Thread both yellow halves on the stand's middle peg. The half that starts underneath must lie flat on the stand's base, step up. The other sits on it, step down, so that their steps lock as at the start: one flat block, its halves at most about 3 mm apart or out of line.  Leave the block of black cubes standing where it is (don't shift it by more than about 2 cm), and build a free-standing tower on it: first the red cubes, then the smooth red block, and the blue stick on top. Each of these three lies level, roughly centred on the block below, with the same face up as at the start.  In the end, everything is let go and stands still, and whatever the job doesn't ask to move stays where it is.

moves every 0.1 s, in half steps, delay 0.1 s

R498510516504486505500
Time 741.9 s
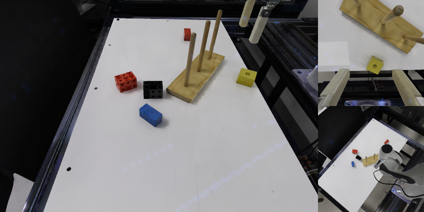C547 R560557376499600499502501600078e666434366

R496518532506470509500
R506522545507448508500
R519524552505432504500
R524518548502422501500
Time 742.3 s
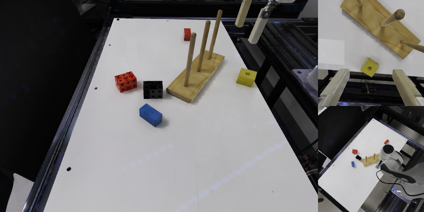C547 R560559379496600500486499599078e666434367

R524512545499418502500
R521506538498418503500
R522504534496416505500
R524504528495416506500
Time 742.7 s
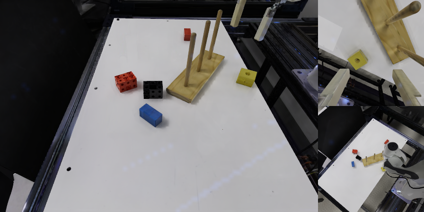C547 R564561387497600497448501585078e667435371

R525504524494416508500
R525508514493418510500
R526512505490418510500
R523518492490418510500
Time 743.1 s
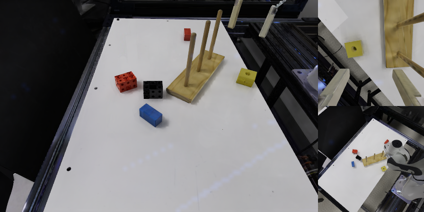C547 R567564392497600492418502556078e668435376

R522522484490418507500
R517526478490418507500
R514530475491416506500
R511534476490416503500
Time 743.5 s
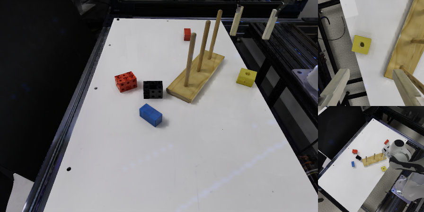C547 R570567391499599485402501518078e668436382

R510538480493416500500
R508540483494416498500
R506540489497416498500e424488541
R500538493498416496500e415486533
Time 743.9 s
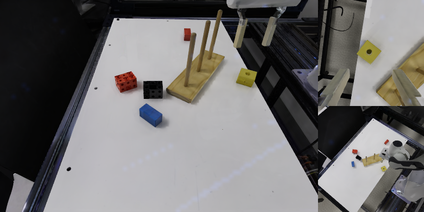C547 R573572386504598479403499476078e664436389

R499538494498416496500
R496538495499416494500
R494538498499416494500
R492544497502418494500
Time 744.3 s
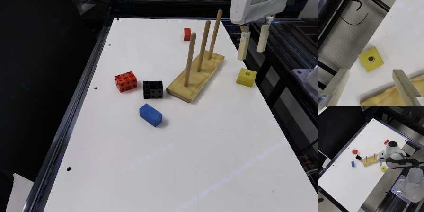C547 R573578382513597479421497439078e653435393

R489548494502420494500
R492550494502438494500
R498550496502458494500
R499536502504476495500
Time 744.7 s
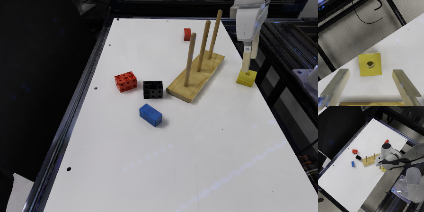C547 R573584380522596484449498414078e639433392

R497522508504488498500
R494510505
R492502501
R491498498
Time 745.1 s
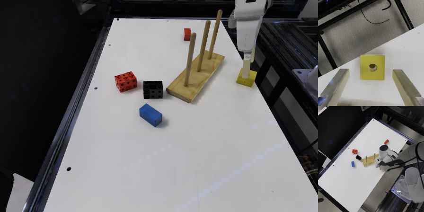C547 R574588381525596489455501410078e631432387

R491498498
R494498498
hold
hold
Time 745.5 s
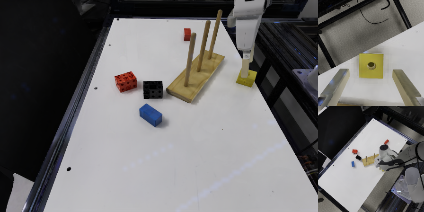C547 R573588380524596488455500411078e631432387

hold
hold
R490516500500504503500
R482528501501506506500
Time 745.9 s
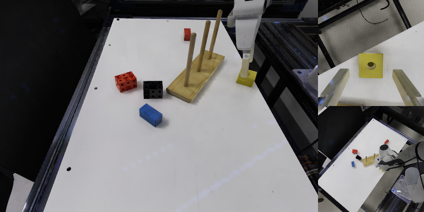C547 R573588380524596487455499411078e631432386

R484530505502506504500
R497534510506502499500
R506532512508500496500
R509528512506498495500
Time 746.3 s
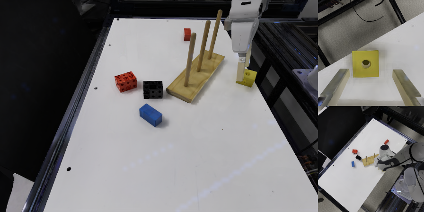C547 R571591379521596484452496413078e625432381

R510524510506498495500
R510522510505498496500
R511520508504498495500
R510514507
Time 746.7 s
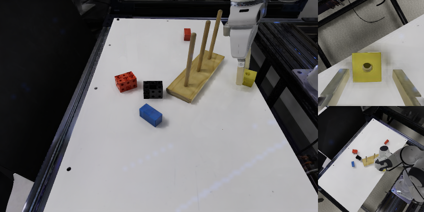C547 R572595379522596485452497413078e618433372

R510512507505494496500
R508512506504490495500
R507508500502492497500
R504506501502494497500
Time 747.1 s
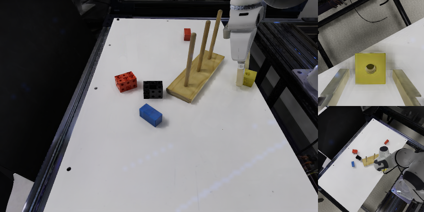C547 R572597380523596487454499411078e615434366

R506504502
R506502499
R504502498
R504500498
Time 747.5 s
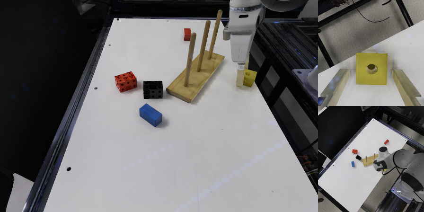C547 R572597381524596488456500410078e614434364

R504500498
R504500501
R504500501
R504500501
hold
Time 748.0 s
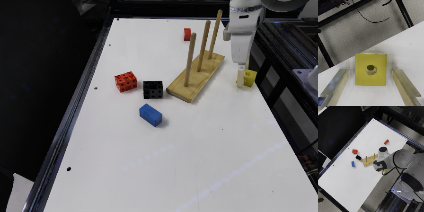C547 R573597380525596488456500410078e614434364

hold
hold
hold
hold
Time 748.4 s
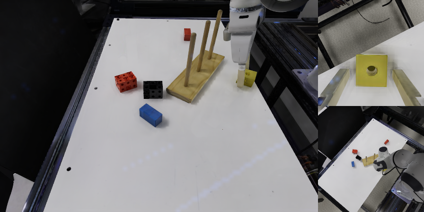C547 R573597381525596488456500410078e614434364

hold
R500500500500500500460
R500500500500500500460
R500500500500500500460
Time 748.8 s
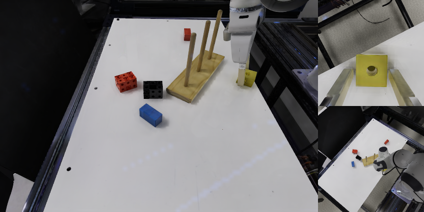C547 R573597381525596488456500410057e614434364

R500500500500500500460
R500500500500500500460
R500500500500500500460
R504490501500496497490
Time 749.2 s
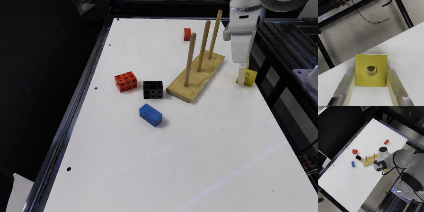C547 R573597381525596488456500410050e614434364

R510478500501492496490
R513468500499494494490
R510460483494500498490
R502444467488504503490
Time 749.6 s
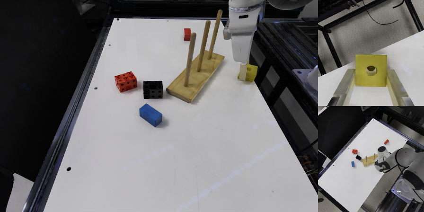C547 R575595386530595496461509408050e617434369

R496430465485506506490
R482398467486512509490
R468368469487514510490
R442344467484518511490
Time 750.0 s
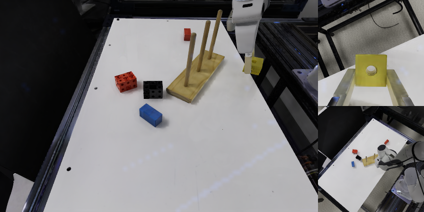C547 R576586385533594495460509409050e630433386

R422330464484522511490
R407332477487518510490
R401340485491514508490
R392356491494512505490
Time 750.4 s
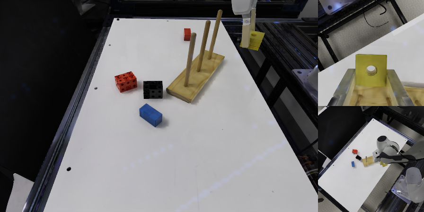C547 R565563384528595488451503413050e647435397

R386370495495510504490
R379404494498508503490
R376438495499508502490
R386484499
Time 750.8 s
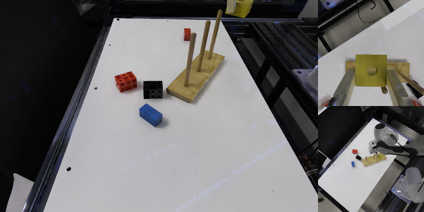C547 R549543386522596484447499415050e646435397

R395518503501502498490
R424540508504498495490
R446548509505498496490
R466536505505498496490
